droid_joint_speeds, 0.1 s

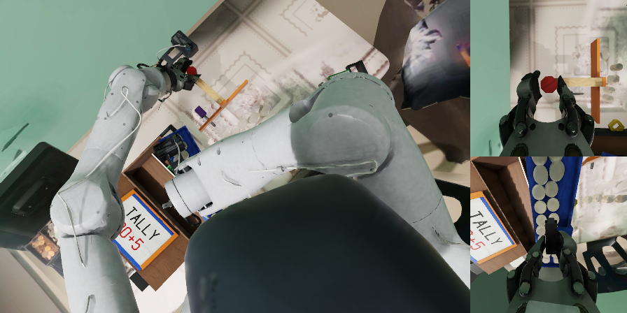R joints 38 -107 -40 -100 107 42 -3, 297 90 195, 20 6 -98, 23 -97 -2, 19. L joints 12 -81 5 -36 20 -31 -21, 607 13 137, 33 -59 -74, -87 -49 0, 30. Camera 190 20 1054, 15 -5 -99, -32 -95 0

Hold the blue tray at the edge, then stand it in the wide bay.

[-0.06, -0.11, 0.01, 0.14, -0.19, -0.06, 0.13, 1.00, 0.00, 0.00, 0.00, 0.00, 0.00, 0.00, 0.00, 1.00]
